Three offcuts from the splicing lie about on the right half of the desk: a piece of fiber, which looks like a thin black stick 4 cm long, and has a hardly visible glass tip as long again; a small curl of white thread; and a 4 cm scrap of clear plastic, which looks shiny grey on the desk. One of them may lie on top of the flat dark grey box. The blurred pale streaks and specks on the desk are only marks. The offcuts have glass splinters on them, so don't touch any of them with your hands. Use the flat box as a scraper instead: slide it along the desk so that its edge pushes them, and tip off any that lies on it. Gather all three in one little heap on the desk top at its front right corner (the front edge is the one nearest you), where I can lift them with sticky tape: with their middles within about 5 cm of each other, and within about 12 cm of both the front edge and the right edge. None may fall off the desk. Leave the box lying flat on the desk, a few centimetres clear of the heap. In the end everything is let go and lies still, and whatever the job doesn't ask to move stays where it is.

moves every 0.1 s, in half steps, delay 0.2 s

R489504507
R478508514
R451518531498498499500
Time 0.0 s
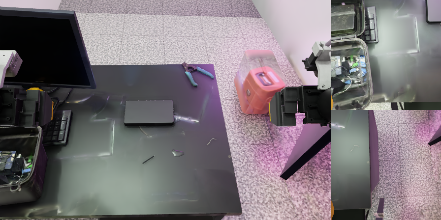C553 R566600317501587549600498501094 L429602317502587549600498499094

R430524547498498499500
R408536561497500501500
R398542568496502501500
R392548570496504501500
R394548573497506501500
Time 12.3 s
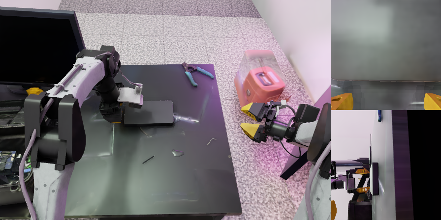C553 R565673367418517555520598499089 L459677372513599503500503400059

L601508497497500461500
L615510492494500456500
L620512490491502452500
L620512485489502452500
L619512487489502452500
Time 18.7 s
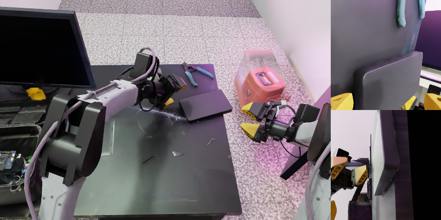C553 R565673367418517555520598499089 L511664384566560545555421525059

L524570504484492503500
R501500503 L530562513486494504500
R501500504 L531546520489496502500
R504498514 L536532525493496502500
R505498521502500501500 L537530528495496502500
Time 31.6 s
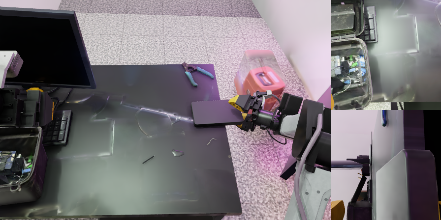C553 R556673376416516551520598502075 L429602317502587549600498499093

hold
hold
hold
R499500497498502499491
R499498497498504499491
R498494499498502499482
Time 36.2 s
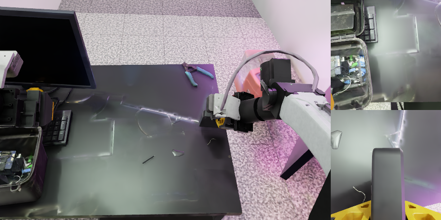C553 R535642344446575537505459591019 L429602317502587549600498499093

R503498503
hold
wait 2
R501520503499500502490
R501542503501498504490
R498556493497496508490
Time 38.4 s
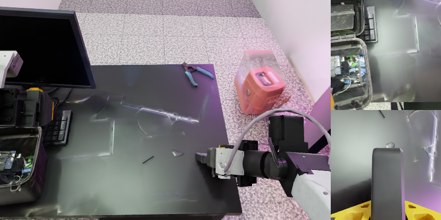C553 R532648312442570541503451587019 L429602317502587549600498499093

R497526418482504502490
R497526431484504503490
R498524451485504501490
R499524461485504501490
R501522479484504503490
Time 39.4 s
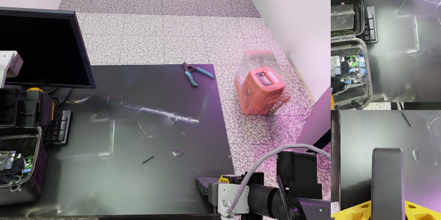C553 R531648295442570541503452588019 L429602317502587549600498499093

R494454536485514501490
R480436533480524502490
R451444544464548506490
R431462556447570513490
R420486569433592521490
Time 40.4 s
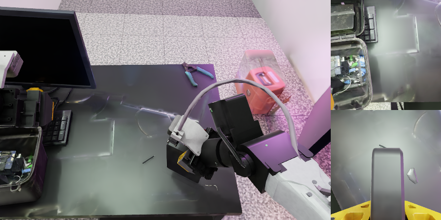C553 R506636315449578536557500582019 L429602317502587549600498499093

R415518578457606550490
R423530573464598549490
R449540554470578536490
R469544540477562524490
R488532528485542512490
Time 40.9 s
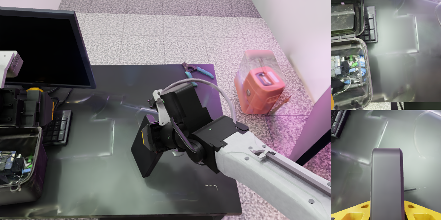C553 R489638328447572546584536540019 L429602317502587549600498499093

R498528518490528503490
R502526511492518497490
R501524509496512494490
R499524508498510493490
R499524508498508493490
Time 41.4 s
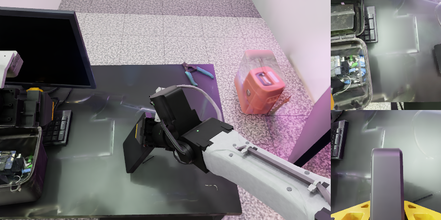C553 R486639331449570550586547521019 L429602317502587549600498499093

R502518507499508496490
R502508505499506496490
R501502504
hold
hold
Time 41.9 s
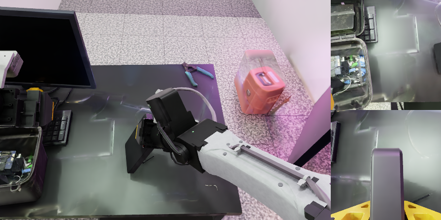C553 R486642332453572552588545518019 L429602317502587549600498499093

R498494499
R498494499
R497494501
R499494502
R497492501
R497494501
R499496502
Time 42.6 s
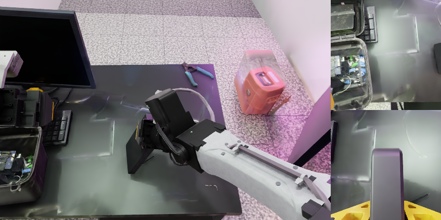C553 R486643332454572552588544517019 L429602317502587549600498499093

hold
hold
R500518500
R500538500
R506552500
R519570490495498496490
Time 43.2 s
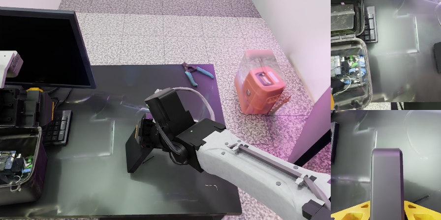C553 R485641334453570554587545518019 L429602317502587549600498499093

R537570485491498495490
R546556489491498495490
R562540499493498495490
R577534499496498494490
R589532500498498493490
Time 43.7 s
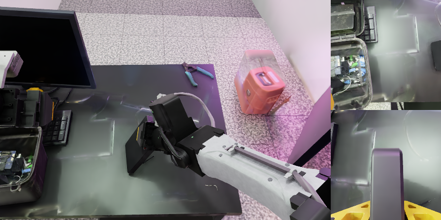C553 R487647334451570552586547518019 L429602317502587549600498499093

R594530497499498491490
R595530495499496491490
R592530492497496490490
R592530486497504490490
R590530479497514490490
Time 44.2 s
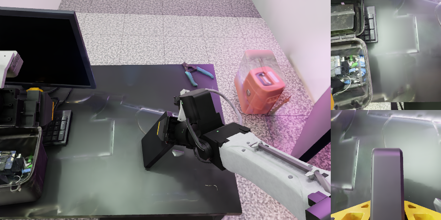C553 R501647338451569554586548516019 L429602317502587549600498499093

R591530454494556492490
R591532435494596492490
R587532416492634493490
R581534408493656495490
R589532415499638497490
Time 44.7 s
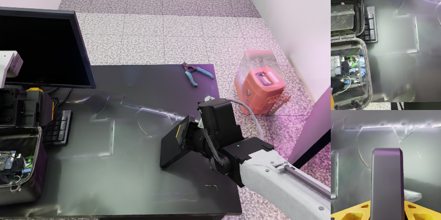C553 R514647331474571566588546486019 L429602317502587549600498499093

R602530428504614495490
R611530433505578491490
R606530434504550489490
R599532431502530488490
R589530429500516489490
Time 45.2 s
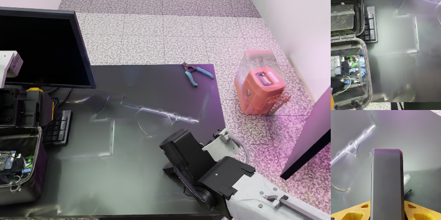C553 R522647318511572569564548440019 L429602317502587549600498499093

R580530429496510488490
R576528429496506488490
R569528437496504488490
R562528444496504488490
R548528460496504488490
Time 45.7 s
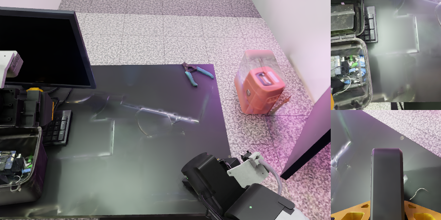C553 R536647305517571569559548436019 L429602317502587549600498499093

R539528469496504488490
R528528482496504488490
R521526488496504488490
R511518500496502488490
R502510511496502488490
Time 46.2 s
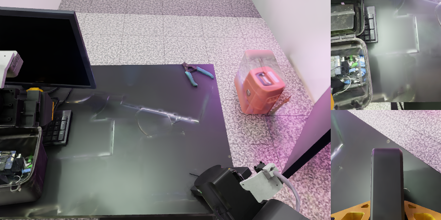C553 R540647301517571569559548435019 L429602317502587549600498499093

R495494520498502489490
R489480524499502491490
R483462519500504494490
R478444514500504494490
R452452515504506495490
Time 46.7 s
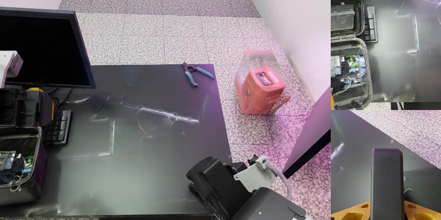C553 R537644304520572566561544434019 L429602317502587549600498499093

R431468520506508496490
R427496521506512496490
R435510522506514496490
R460516518508514494490
R478516514510514495490
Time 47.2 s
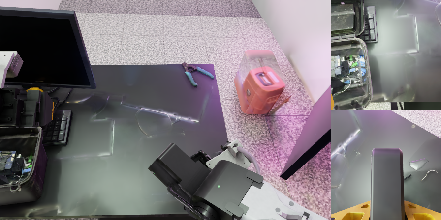C553 R522640307519574564563541434019 L429602317502587549600498499093

R499508510510512495490
R505498510512508496490
R509492512512506496490
R509492510510504495490
R512492508509504493490
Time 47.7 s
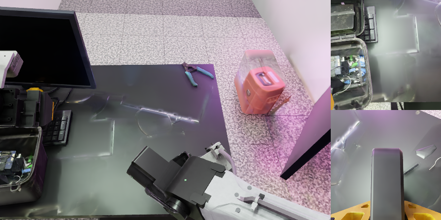C553 R516643308522575563560540431019 L429602317502587549600498499093

R512492508509504493490
R510494508508504494490
R507498505506502496490
R504500501
R503504499
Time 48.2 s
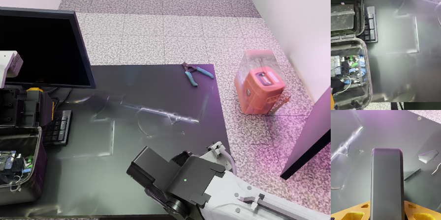C553 R517642309524572565559542431019 L429602317502587549600498499093

R503504499
R503506499
R503504499
R503504499
R503504499
R503504499
R503504499
R503504499
R508502507496488499490
R511498517497478497490
R524496530492458493490
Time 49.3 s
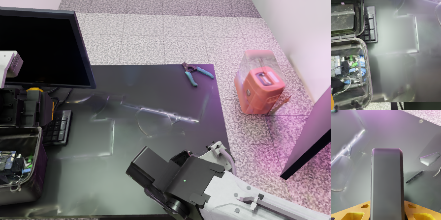C553 R517642309524571566560543432019 L429602317502587549600498499093

R533492539491440488490
R529502533490438486490
R519516519487438483490
R504532501486452485490
R496536492488466492490
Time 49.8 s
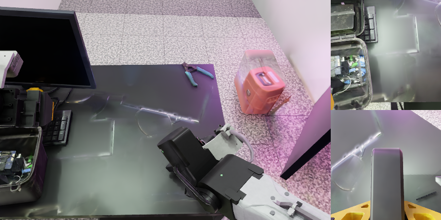C553 R522641318510570571572544446019 L429602317502587549600498499093

R496530488492478497490
R504526489497488503490
R516520484497492503490
R528522476495494502490
R540520470494494500490
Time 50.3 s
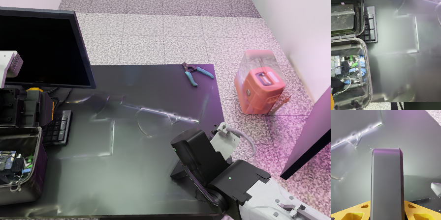C553 R523646319503571570581539457019 L429602317502587549600498499093

R549518464492492497490
R551518463491492497490
R550516460491490495490
R540516465492490497490
R535516468492490497490
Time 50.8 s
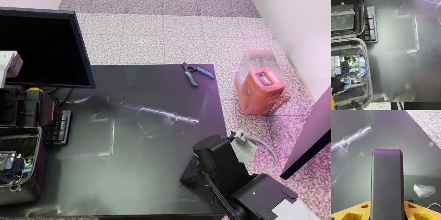C553 R532646314503571570580540456019 L429602317502587549600498499093

R522516474492490499490
R514514477492490499490
R501512485492490499490
R493510489492492499490
R480504497491492501490
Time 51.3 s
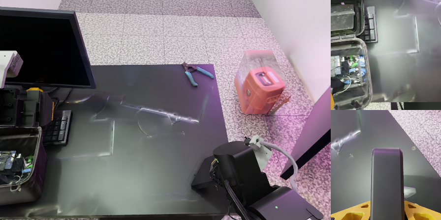C553 R537646311503571570581539457019 L429602317502587549600498499093

R469498504493492502490
R462472510495494502490
R458454511495496502490
R437448510498504506490
R420436516505514510490
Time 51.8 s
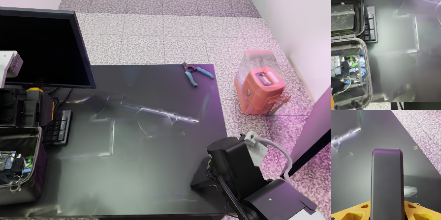C553 R535645312505575566584533456019 L429602317502587549600498499093

R405444515512528515490
R406458514515542518490
R424472511516544521490
R443478512516546521490
R471476511515534518490
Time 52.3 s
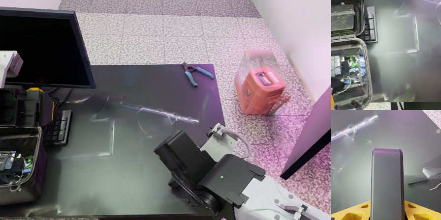C553 R516641313511575565580533449019 L429602317502587549600498499093

R485474512514524515490
R495474509511514512490
R493474508507506509490
R492478506504504506490
R492478506504502506490
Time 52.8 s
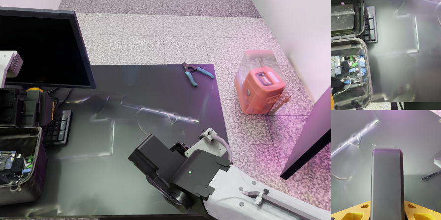C553 R513640313517572567570539440019 L429602317502587549600498499093

R492484504
R496492501
R498494499
R498496499
hold
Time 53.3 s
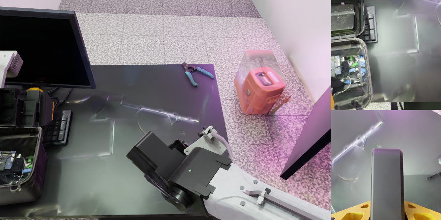C553 R512638314516572568568542440019 L429602317502587549600498499093

hold
R489504507505500504490
R477508511507500509490
R450522527517502519490
R433542534522504523490
R423560537525504526490
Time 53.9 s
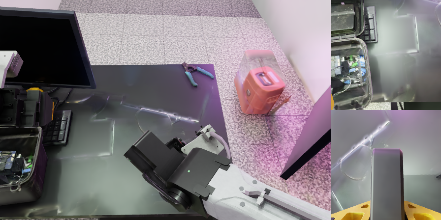C553 R507636317510568573565551444019 L429602317502587549600498499093

R430574530524506523490
R439576527521506520490
R449576524520506516490
R471578515512504508490
R490580505506504500490
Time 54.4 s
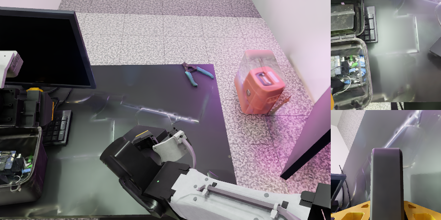C553 R486643327496549587546578458019 L429602317502587549600498499093

R514586490509502505490
R528590480516502514490
R537588473512500508490
R537584473507500498490
R526556480499498491517
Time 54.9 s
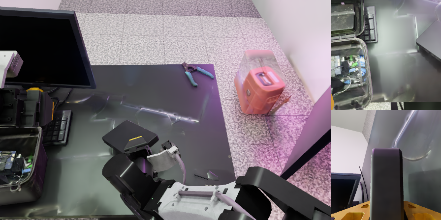C553 R484653328491537593532589468019 L429602317502587549600498499093

R519534488494498487517
R514524490491496484531
R512524491487496483520
R504520495483496481530
R497512501483496483521
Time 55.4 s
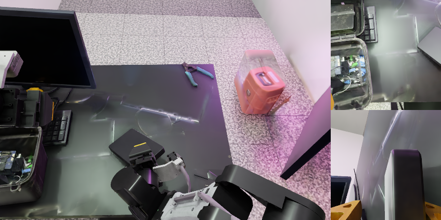C553 R487660326494537593535588467049 L429602317502587549600498499093

R492508504482496485529
R492508506479496486520
R497512497479496488509
R503518491480496491500
R515520482483496494500
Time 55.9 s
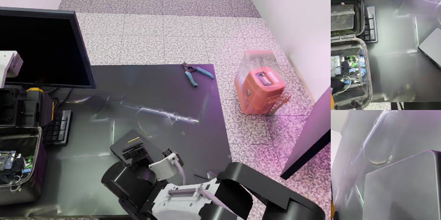C553 R487663326501549587549576457093 L429602317502587549600498499093

R521516476488496498500
R528510470491496501500
R541508462493496502500
R553508453492496499500
R552504448492496497500
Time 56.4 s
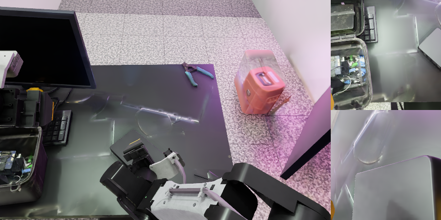C553 R490663323503554584552571453093 L429602317502587549600498499093

R565482442492496497500
R581466438493498495500
R592446437
R592436437
R592446439
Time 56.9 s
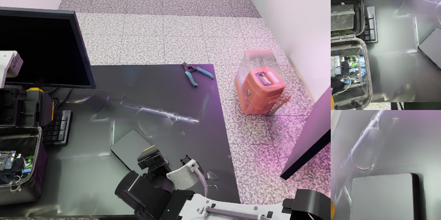C553 R501655315504555583553570452093 L429602317502587549600498499093

R586460443
R565488455494496498500
R546508465495496496500
R528528476492496493500
R519538483491498490500
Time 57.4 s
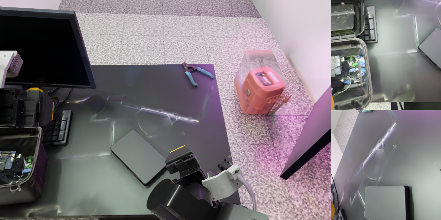C553 R516638305502553585550573453093 L429602317502587549600498499093

R515540486491498490500
R513540488491496490500
R513540488491496490500
R513540488491496490500
R508530490492496493500
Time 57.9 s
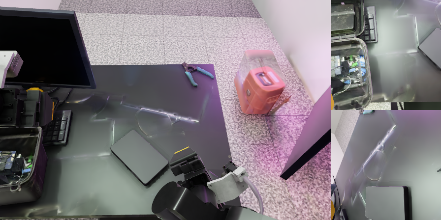C553 R518638304502553585550573453093 L429602317502587549600498499093

R503520492495496496500
R499512496
R499506497
hold
hold
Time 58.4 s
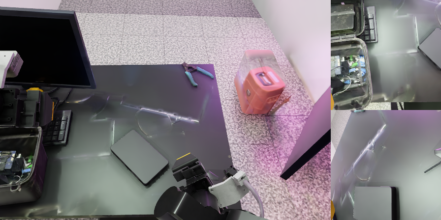C553 R519642302503556583553570451093 L429602317502587549600498499093

hold
hold
hold
hold
hold
